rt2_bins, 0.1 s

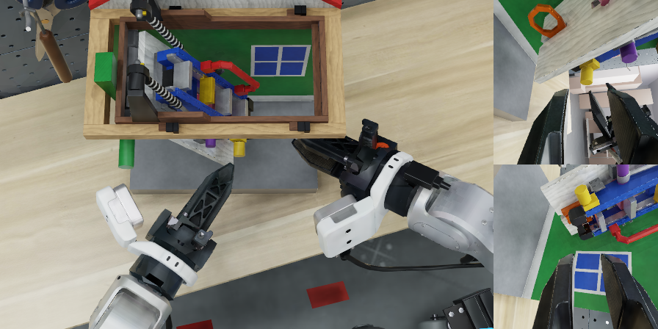R 299 -44 148, 69 65 -31, 35 8 93, 20. L 281 43 140, 70 -71 -12, -5 -22 97, 29. Camera 116 59 791, 26 -6 -96, -24 -97 0

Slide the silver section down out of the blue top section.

0 130 131 129 121 120 129 193 128 129 128 129 128 128 162
